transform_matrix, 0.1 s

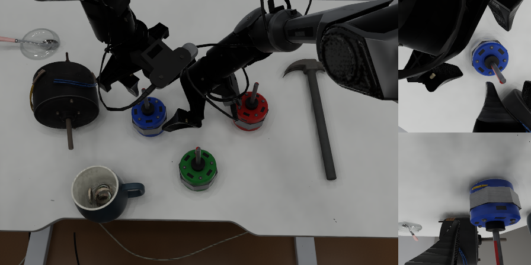R 379 53 75, -10 67 -73, -99 -14 0, 98. L 374 94 152, 1 -1 -100, -78 62 -1, 36. Camera 4 -7 685, 45 0 -89, 1 -100 1
right matrix: 0.103 -0.990 -0.096 0.379 -0.725 -0.141 0.674 0.053 -0.680 0.000 -0.733 0.075; gripper: 0.098
left matrix: -0.620 -0.785 0.008 0.374 -0.785 0.620 -0.006 0.094 0.000 -0.009 -1.000 0.152; gripper: 0.036

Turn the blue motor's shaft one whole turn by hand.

right matrix: 0.101 -0.990 -0.095 0.379 -0.724 -0.138 0.675 0.061 -0.682 0.001 -0.731 0.060; gripper: 0.099
left matrix: -0.622 -0.783 0.011 0.374 -0.783 0.622 -0.007 0.094 -0.001 -0.013 -1.000 0.143; gripper: 0.034
